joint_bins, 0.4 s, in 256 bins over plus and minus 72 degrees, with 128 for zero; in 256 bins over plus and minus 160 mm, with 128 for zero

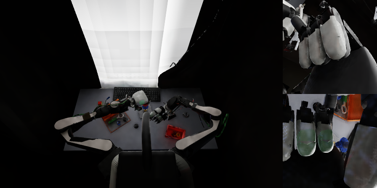R joints -27 -58 68 50 -62 -3, 265 -37 200, -15 96 21, 14 -19 97, 42, tips 37 103 77, 40 38 86, 18 74 8, 34 71 -5, 48 69 -18. L joints 5 -43 28 85 0 -11, 335 7 264, -15 -47 -87, 52 -79 33, 42, tips 28 -103 90, 32 -38 97, 16 -73 20, 28 -76 2, 48 -71 -4. Camera -169 15 1170, 55 1 -83, 2 -100 0

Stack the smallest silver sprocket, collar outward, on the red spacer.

121 119 131 145 120 135 86 128 128 128 128 128 128 128 128 128 128 128 128 128 128 128 127 137 126 137 101 136 129 128 128 128 128 129 128 128 128 128 128 128 128 128 128 128
